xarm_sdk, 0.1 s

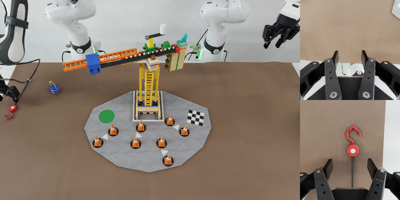R 455 -655 71, -2 -1 -100, -13 -99 1, 71. L 354 505 316, 0 0 -100, 7 -100 0, 50. Camera 1055 -45 890, -59 4 -81, 3 100 3
right.set_servo_cartesian([455.1, -654.6, 71.2, 179.2, 0.9, -7.2])
right.set_gripper_position(689)
left.set_servo_cartesian([354.2, 504.9, 316.2, 179.8, 0.0, 4.0])
left.set_gripper_position(488)

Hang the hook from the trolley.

right.set_servo_cartesian([458.0, -661.0, 49.3, 179.7, -0.1, -7.5])
right.set_gripper_position(693)
left.set_servo_cartesian([354.3, 505.1, 316.2, 179.8, 0.0, 4.0])
left.set_gripper_position(483)
